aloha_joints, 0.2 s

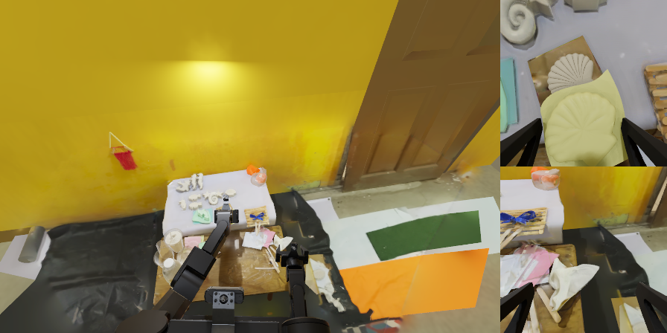R joints 4 6 -2 -104 -5 1 32, 448 -242 115, 93 -1 -36, 0 -100 1, 99. L joints 42 3 -29 58 14 28 -63, 625 70 104, 56 1 -83, 3 -100 0, 76. Camera -98 -68 1204, 71 2 -71, 1 -100 -1
[0.727, 0.045, -0.513, 1.018, 0.241, 0.492, -1.105, 0.76, 0.064, 0.097, -0.041, -1.818, -0.092, 0.015, 0.554, 0.99]

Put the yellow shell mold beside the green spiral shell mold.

[0.657, 0.019, -0.558, 1.154, 0.236, 0.523, -1.148, 0.70, 0.064, 0.097, -0.041, -1.818, -0.092, 0.015, 0.554, 0.99]
